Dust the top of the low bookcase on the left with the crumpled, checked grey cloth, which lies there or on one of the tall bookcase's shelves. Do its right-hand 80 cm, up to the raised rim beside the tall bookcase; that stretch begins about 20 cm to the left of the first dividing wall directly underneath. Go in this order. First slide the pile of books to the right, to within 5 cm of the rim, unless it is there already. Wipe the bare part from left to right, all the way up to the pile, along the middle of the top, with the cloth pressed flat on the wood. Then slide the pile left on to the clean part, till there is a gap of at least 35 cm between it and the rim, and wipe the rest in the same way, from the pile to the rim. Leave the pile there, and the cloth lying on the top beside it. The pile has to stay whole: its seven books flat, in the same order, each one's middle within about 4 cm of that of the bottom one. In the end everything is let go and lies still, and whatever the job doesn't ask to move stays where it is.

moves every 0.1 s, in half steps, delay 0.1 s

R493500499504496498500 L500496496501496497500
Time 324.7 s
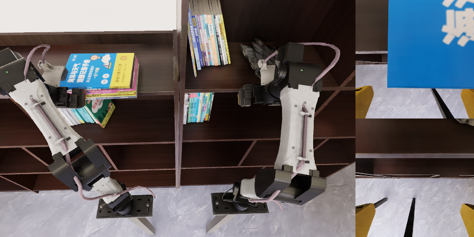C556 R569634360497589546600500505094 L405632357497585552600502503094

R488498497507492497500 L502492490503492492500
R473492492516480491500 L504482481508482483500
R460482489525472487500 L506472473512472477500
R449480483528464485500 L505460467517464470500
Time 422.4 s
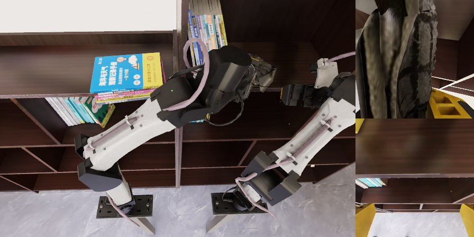C556 R597619357496562578600501504093 L545586347561522576507403522014

L439480455508502503500
L437484458506502504500
L435488457507500506500
L423486451506500504500
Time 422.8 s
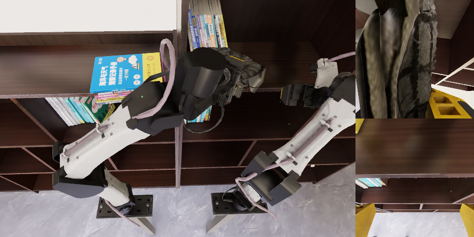C556 R597619357496562578600501504093 L534581341562519576506402520014

L436482460507500501500
L428482466509498500500
L426490467508496503500
L418494464507494506500
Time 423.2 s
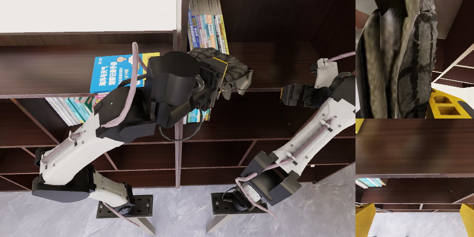C556 R597619357496562578600501504093 L524577335562517577504402518014

L436492474506496504500
L430490481508492503500
L425494483509488505500
L413492482509486505500
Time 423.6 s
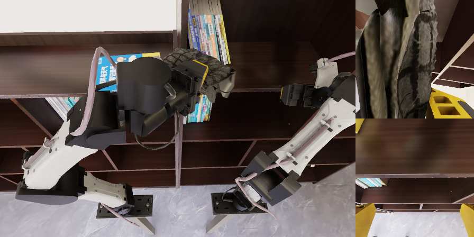C556 R597619357496562578600501504093 L513575331560515578504401517014

L427492489508488503500
L423492495508484503500
L420496498506482504500
L408492499508478503500
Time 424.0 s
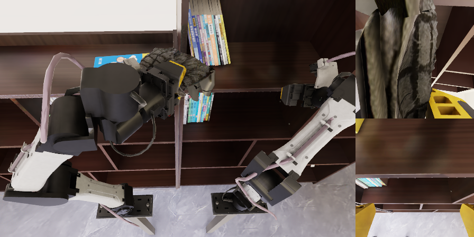C556 R597619357496562578600501504093 L501573329555514583503401514014

L426488500506482499500
L417484506507478497500
L406486511507474497500
L401492513506472499500
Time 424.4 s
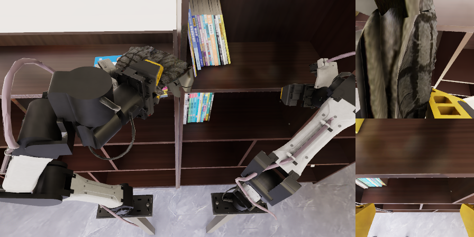C556 R597619357496562578600501504093 L489572329546511588501401512014

L422494511504478500500
L416492513506476499500
L411494516507474501500
L408496515506474504500
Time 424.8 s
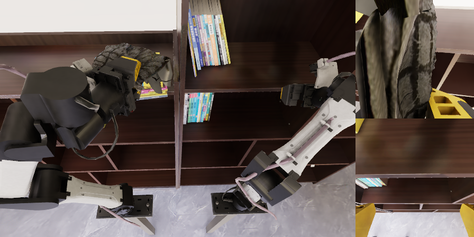C556 R597619357496562578600501504093 L476570332535509593498401510014

R493502499500496496500 L425500509504480505500
R485504496503492492500 L450502505503490507500
R466508487507480482500 L468504501503498507500
R448506481514470472500 L481504496502506505500
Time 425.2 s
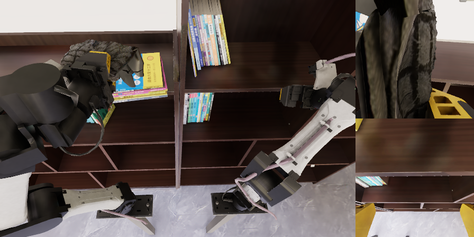C556 R597621356495563578600501505093 L460569335513507599496400508014

R439500481518464466500 L500506491502514505500
R443498484519464468500 L516508493501520506500
R451500489516468471500 L522510495501520506500
R467498495513476479500 L522508495501520506500
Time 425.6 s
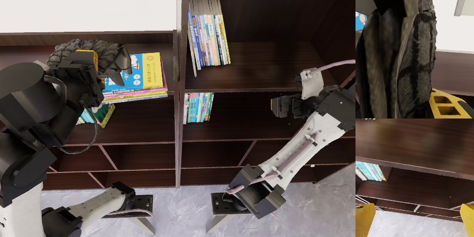C556 R589623352493558581598487518093 L455569335508506599495400507014

R472498497510478483500 L521508493502518505500
R473498499511480484500 L518506492502516505500
R472500497509480485500 L516506491502514505500
R472498497509482485500 L509506491502510505500
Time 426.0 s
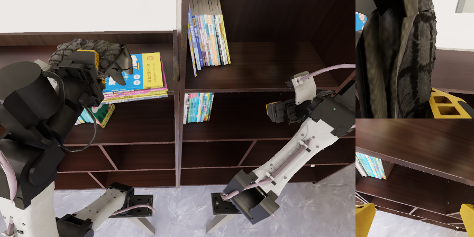C556 R585623351490556582594479525093 L455569336510506599496400507014

R474496496510482487500 L508506492502510505500
R474498496510484487500 L509506491502510505500
R475498498510484487500 L514506492502512505500
R480496500507486490500 L518506492502512505500
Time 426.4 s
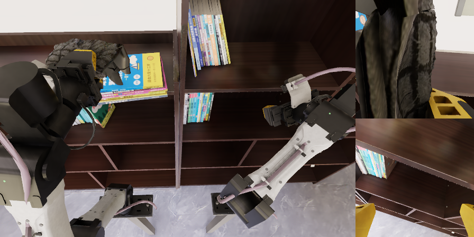C556 R583624350489554583592473530093 L454569336509506599496400507014

R486494502506490493500 L514506492502510505500
R490496502505492496500 L509506491502506504500
R490496502503492497500 L509504491502506504500
R490496502503494497500 L506502493502504504500
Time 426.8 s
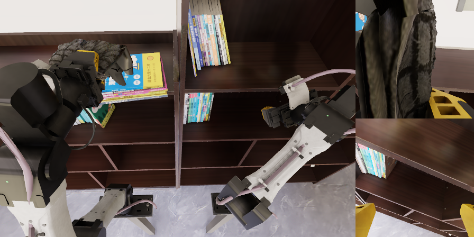C556 R582624350488553584590471531093 L455569336512506599496400507014

R491496504503494497500 L503502497
R493496503504494498500
R496498502
R498498501
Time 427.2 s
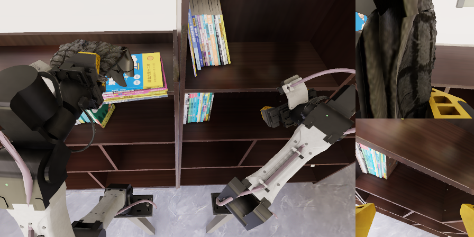C556 R581624350486553584589470533093 L456570335514506599498400506014

hold
hold
hold
R479506492504490489500 L490500502500496500500
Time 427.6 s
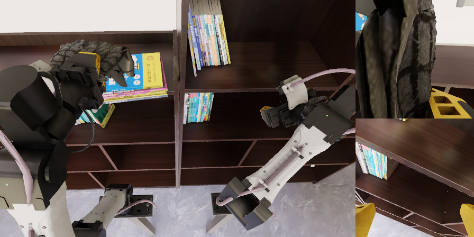C556 R580623350486552584589469534093 L456570335514506599498400506014

R458510484511478480500 L484500503
R439510481516470473500 L478500505502496499500
R432506484523464468500 L492500506502506499500
R430506490524462470500 L492500512503510501500
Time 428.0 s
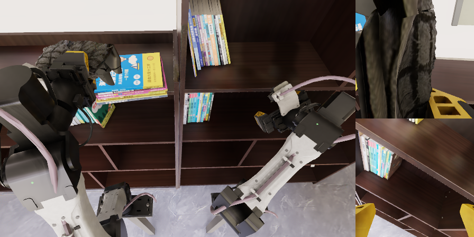C556 R574625348482548586581458540093 L448569336500505600497400505014

R427506493525462473500 L480498515503508501500
R436506498523468479500 L462502523503502501500
R442504497521472484500 L448506530502498499500
R449504499517478488500 L436512537500494496500
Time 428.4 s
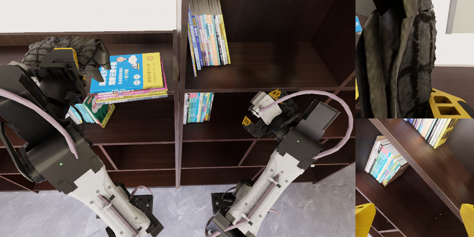C556 R562625347472538588563438547093 L442568337495501600500400501013

R452506500516480491500 L422516541499488494500
R454506501515482494500 L412516543499482494500
R459508501513486494500 L405518542501478493500
R477508502505494498500 L422516532500480491500
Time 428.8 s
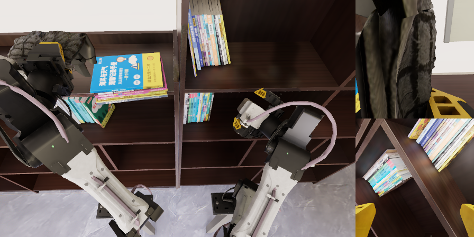C556 R552624347460528587549426547093 L432568343490497599503400498013

R479510503505496498500 L420518531500478489500
R476508506508496494500 L416514533503476492500
R467510504510492493500 L405516538504474494500
R483508505505498496500 L421520533500478489500
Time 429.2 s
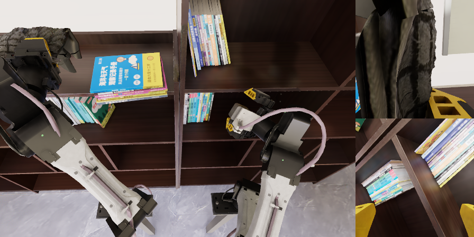C556 R545624347451523584540420545093 L421569348481494598505400495013

R486510508507500495500 L420522536500478489500
R480508509510498493500 L416518537503476492500
R470508507513494490500 L410518540504474494500
R484508509508500494500 L428520534502480490500
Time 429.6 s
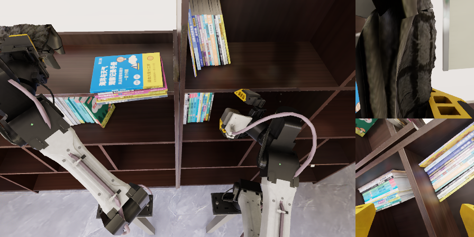C556 R538625346444518581532415541093 L409570353471492595506400493013

R488508512508502492500 L428522536503480492500
R482506513511498491500 L424522540504480494500
R472504510517494488500 L418520543505478496500
R485508511511500491500 L435522535503482492500
